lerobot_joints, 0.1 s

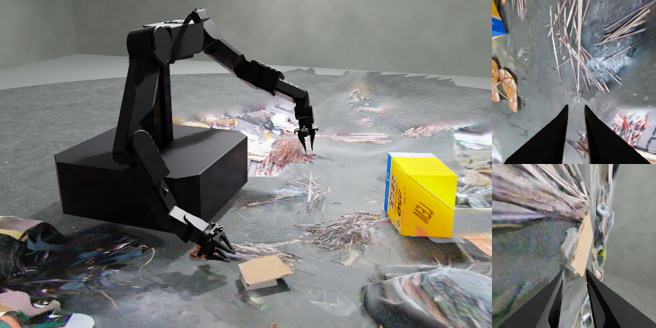R joints -11 40 71 -48 19 -37 7, 362 -397 59, 89 1 -46, 46 -1 89, 34. L joints 33 -48 -47 68 9 -56 -33, 426 378 182, 19 -7 -98, -97 -18 -18, 24. Camera 901 -1732 893, -32 88 -34, 94 34 0
{"right_j1.pos": -10.8, "right_j2.pos": 40.2, "right_j3.pos": 71.2, "right_j4.pos": -48.3, "right_j5.pos": 18.5, "right_j6.pos": -37.4, "right_j7.pos": 6.6, "right_grip.pos": 34, "left_j1.pos": 33.1, "left_j2.pos": -48.0, "left_j3.pos": -46.6, "left_j4.pos": 68.0, "left_j5.pos": 9.2, "left_j6.pos": -56.2, "left_j7.pos": -33.1, "left_grip.pos": 24}

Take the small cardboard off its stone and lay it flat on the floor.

{"right_j1.pos": -13.1, "right_j2.pos": 37.1, "right_j3.pos": 70.6, "right_j4.pos": -41.8, "right_j5.pos": 17.7, "right_j6.pos": -36.7, "right_j7.pos": 3.8, "right_grip.pos": 33, "left_j1.pos": 33.1, "left_j2.pos": -48.0, "left_j3.pos": -46.6, "left_j4.pos": 68.0, "left_j5.pos": 9.2, "left_j6.pos": -56.2, "left_j7.pos": -33.1, "left_grip.pos": 26}
